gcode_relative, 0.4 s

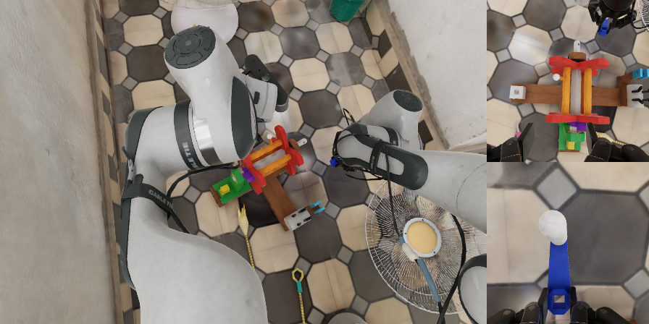R 517 -319 85, -8 10 -99, -100 -6 7, 26. L 565 -7 349, 1 -32 -95, -94 -33 10, 60. Camera 308 115 1003, 27 -14 -95, -21 -97 8

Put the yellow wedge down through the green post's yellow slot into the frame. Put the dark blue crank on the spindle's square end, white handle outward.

T1 G91 G1 X10.4 Y10.2 Z24.2 A16.1 B-2.8 C9.2 S0.0
T2 G91 G1 X0.0 Y0.0 Z0.0 A0.0 B0.0 C0.0 S60.3
